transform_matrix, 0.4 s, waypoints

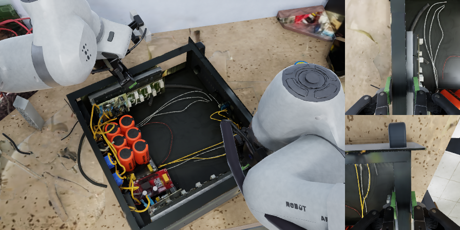R 393 -176 106, -1 1 -100, -95 -32 1, 25. L 697 52 109, 12 -32 -94, -94 -34 0, 37. Camera 204 30 771, 48 -9 -87, -19 -98 0
right matrix: 0.320 -0.947 -0.009 0.393 -0.947 -0.320 0.007 -0.176 -0.009 0.006 -1.000 0.106; gripper: 0.025
left matrix: 0.321 -0.940 0.117 0.697 -0.884 -0.341 -0.320 0.052 0.341 -0.001 -0.940 0.109; gripper: 0.037

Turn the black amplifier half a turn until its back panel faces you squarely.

right matrix: 0.356 -0.934 0.022 0.411 -0.934 -0.356 0.006 -0.195 0.002 -0.023 -1.000 0.128; gripper: 0.000
left matrix: 0.349 -0.927 0.138 0.691 -0.872 -0.375 -0.315 0.065 0.343 -0.010 -0.939 0.139; gripper: 0.000
